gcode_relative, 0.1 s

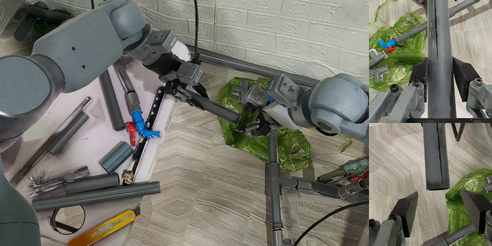R 469 -149 325, 31 40 -86, 84 -54 5, 53. L 524 -62 328, -32 -58 -75, -84 54 -5, 28. Camera 105 31 1196, 39 -4 -92, -11 -99 0

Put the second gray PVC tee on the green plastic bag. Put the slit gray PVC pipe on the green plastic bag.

T1 G91 G1 X4.4 Y6.8 Z0.0 A0.0 B0.0 C0.0 S53.6
T2 G91 G1 X0.0 Y0.0 Z0.0 A0.0 B0.0 C0.0 S0.0
